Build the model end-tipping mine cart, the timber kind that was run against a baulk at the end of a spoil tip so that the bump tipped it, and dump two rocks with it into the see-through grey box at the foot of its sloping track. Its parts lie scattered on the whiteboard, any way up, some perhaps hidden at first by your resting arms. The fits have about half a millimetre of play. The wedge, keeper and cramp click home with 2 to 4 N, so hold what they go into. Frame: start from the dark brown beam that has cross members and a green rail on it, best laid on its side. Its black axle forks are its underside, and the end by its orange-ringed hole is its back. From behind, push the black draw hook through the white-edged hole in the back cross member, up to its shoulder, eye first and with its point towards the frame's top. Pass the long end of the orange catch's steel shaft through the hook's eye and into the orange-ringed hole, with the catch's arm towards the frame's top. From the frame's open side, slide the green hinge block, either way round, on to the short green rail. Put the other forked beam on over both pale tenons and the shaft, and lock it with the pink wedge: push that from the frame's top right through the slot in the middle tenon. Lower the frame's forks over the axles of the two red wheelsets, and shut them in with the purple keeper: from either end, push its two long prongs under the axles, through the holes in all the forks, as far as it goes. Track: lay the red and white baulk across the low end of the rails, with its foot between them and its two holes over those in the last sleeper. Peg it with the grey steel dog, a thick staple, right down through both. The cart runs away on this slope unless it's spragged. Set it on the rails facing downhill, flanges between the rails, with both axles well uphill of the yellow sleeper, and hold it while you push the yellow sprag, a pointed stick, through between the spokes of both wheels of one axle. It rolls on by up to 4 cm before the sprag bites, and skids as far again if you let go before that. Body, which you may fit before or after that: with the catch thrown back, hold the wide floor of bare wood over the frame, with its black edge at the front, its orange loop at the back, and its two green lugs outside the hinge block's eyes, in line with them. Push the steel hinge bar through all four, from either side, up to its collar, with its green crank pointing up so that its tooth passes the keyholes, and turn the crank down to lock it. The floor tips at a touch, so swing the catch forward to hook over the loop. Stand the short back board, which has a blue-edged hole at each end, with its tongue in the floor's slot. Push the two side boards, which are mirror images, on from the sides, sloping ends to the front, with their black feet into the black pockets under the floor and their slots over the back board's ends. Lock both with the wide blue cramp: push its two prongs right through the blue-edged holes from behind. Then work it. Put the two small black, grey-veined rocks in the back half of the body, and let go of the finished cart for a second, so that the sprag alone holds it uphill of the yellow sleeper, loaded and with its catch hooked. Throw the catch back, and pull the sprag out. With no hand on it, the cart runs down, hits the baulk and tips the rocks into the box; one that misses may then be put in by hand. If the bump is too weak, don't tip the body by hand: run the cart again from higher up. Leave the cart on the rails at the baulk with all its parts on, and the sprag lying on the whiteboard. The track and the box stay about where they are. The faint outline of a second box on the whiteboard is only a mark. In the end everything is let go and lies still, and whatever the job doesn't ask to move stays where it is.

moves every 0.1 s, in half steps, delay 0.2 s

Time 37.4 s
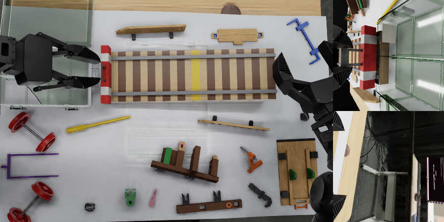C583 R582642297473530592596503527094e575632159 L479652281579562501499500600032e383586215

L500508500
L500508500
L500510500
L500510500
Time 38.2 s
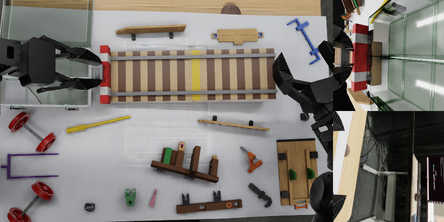C583 R582642297473530592596503527094e575632159 L479656281579562501499500600032e384588215

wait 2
L502498500500500498514
L502498500500500498508
L502498500500500500506
hold
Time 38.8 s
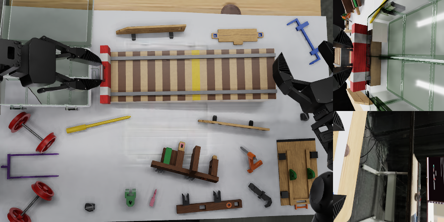C583 R582642297473530592596503527094e575632159 L480656281579561501499500600039e384588215

hold
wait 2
L482486500
L464472501
L472478502
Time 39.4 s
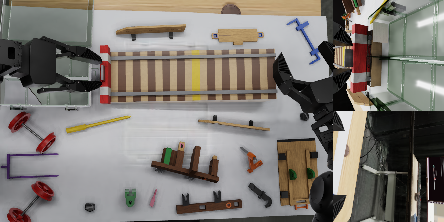C583 R582642297473530592596503527094e575632159 L479656280579562501499500600039e384588215

L492490501
hold
hold
hold
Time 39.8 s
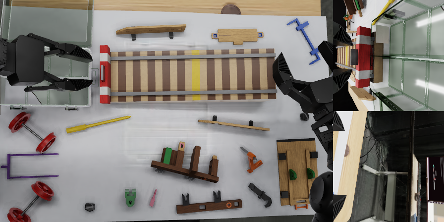C583 R582642297473530592596503527094e575632159 L475653281579562501499500600039e382586213

R488480487499492496500
R474460475497484492500
R464468459494476487500e569470470
R454490448492470485500e576460463
R470506462492478489500
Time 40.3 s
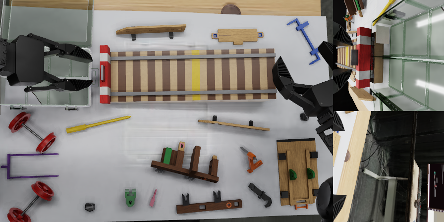C583 R577637292466533588593499537094e580629156 L475653281579562501499500600039e382586213

R469510462493480493500
R461516449491474491500
R470514458493478493500
R472514457491480493493
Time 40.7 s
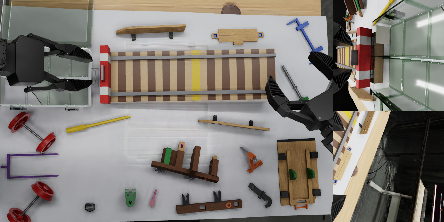C583 R569639283453541578585495553094e590624151 L475653281579562501499500600039e382586213

R465520448487476492493
R472516455489480493494
R471518453487480496492
R466522442484476498494
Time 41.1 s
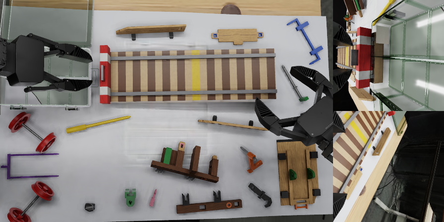C583 R563642274444548568576496565088e596619148 L475653281579562501499500600039e382586213

R471520450486478498500
R473522449486480500493
R466524440484476502494
R471522448484480502500
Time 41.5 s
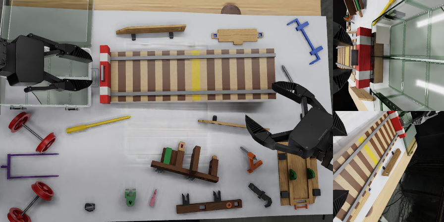C583 R557646264436555553565502576082e601614147 L475653281579562501499500600039e382586213

R473522449484480504493
R469526440481478507495
R477524449483482506500
R477524449483482508500
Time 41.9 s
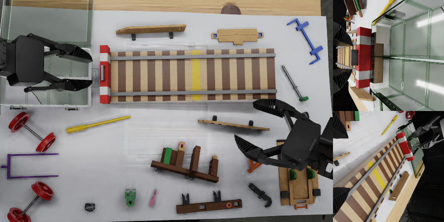C583 R551650253426558535551514585075e605611147 L475653281579562501499500600039e382586213

R472526441480480513500
R480522454483486510500
R480522460487488512500
R478522459486486514500
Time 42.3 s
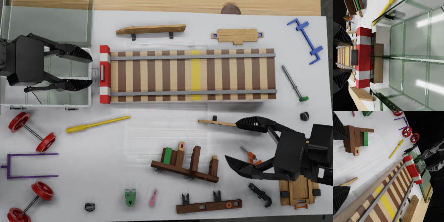C583 R546654243419556519539527588074e607609147 L475653281579562501499500600039e382586213

R480524460486486512500
R487514476491490507500
R484512486495494505500
R483510490497496505500
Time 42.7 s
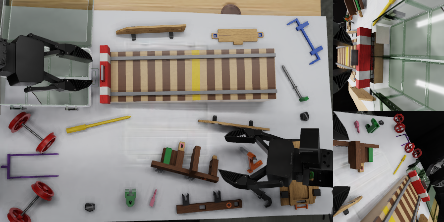C583 R542658235414550507529537588074e607609148 L475653281579562501499500600039e382586213

R483510490497498505500
R487508494497498505500
R487508494
R487508496498498502500
